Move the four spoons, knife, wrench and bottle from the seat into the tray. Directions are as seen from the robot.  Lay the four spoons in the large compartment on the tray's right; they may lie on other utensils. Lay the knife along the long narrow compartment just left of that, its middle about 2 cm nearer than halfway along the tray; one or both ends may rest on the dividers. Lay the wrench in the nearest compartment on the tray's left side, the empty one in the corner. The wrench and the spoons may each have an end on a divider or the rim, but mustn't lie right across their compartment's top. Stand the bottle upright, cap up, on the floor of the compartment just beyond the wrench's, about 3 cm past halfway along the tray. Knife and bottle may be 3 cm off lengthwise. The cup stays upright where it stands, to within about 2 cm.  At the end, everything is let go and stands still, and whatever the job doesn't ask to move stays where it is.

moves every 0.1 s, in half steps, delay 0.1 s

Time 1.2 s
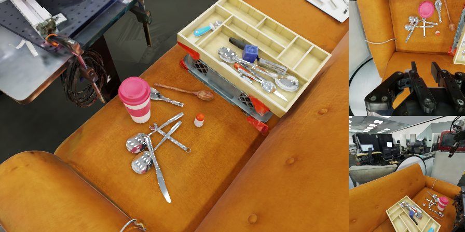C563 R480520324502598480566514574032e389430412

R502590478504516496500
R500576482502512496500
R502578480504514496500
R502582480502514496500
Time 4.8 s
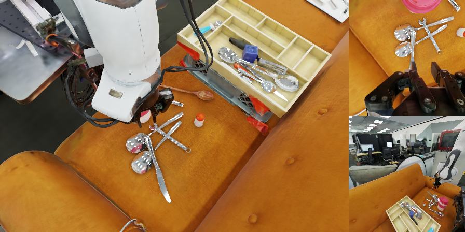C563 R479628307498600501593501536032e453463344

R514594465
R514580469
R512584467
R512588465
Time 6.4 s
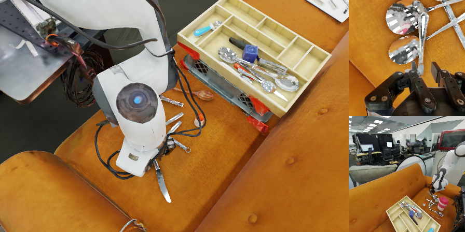C563 R480670295499600501594501534032e457503330

R508526481
R506524483
R506522485
R504522486
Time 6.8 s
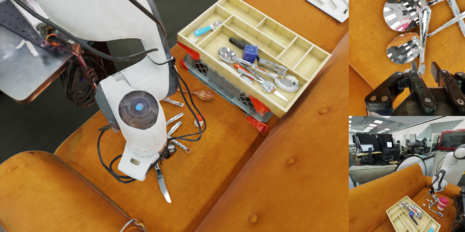C563 R481673294499600500594501534032e457507330

R503518488
R503512490
R503506492
R503502492
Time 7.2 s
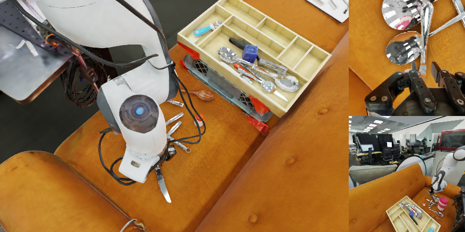C563 R481675293500600500594501534032e457510330

R503500492
R503500494
hold
hold
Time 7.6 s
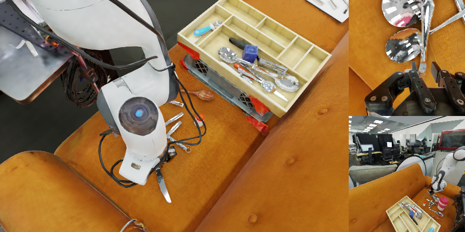C563 R481675292500600500594500535032e456510330

hold
hold
hold
hold
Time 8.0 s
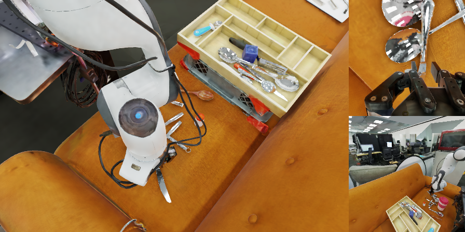C563 R481675292500600501594500535032e456510329

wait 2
R505508491
R510514483
R512516481
R508522485
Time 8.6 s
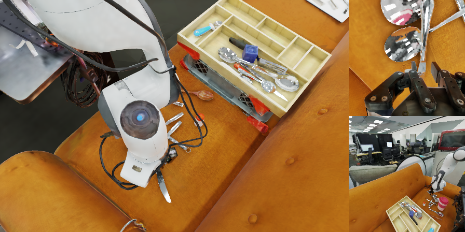C563 R482676291500600501594500535032e456512329

R505524491
R501526494
R500524496
R500522496
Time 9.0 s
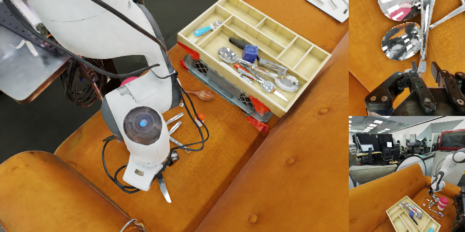C563 R483679290500600501594500535032e456515330

R500520496
R500516496
R500514496
R500510496
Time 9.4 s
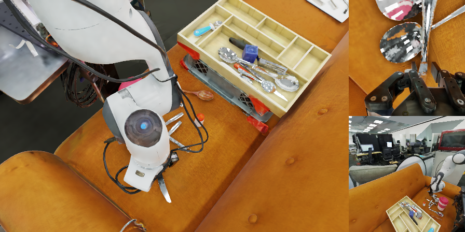C563 R483682290500600501594499535032e456517330

R500506498
R500504498
hold
hold
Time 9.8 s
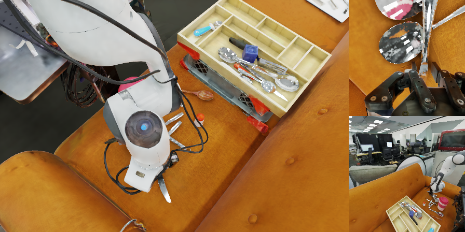C563 R483683290500600501594499535032e455518330

hold
R500500498498500502468
R500500500498500502468
R498500500498500502471
R498500500500500502480
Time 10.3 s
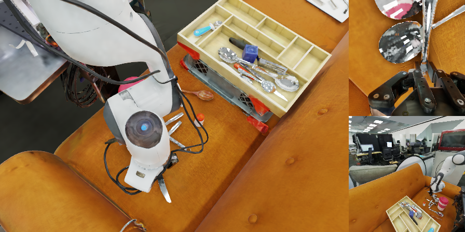C563 R483683290500600501594499535016e456518330

R498500500500500502484
R498500500500500502484
R498500500500502502484
hold
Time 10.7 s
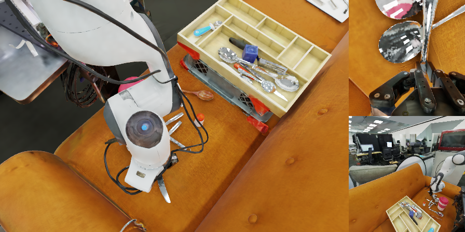C563 R483683290500600500593500536016e456518330

hold
hold
hold
R500478500
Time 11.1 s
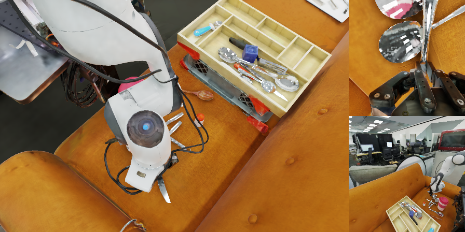C563 R483683290500600500594500535016e456518330

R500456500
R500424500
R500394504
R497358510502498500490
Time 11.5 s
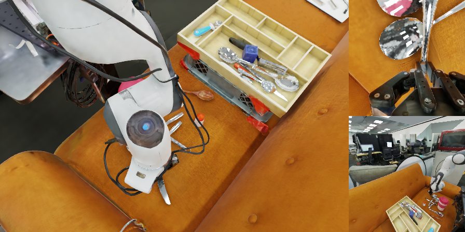C563 R484679288500600499594500535016e456513330

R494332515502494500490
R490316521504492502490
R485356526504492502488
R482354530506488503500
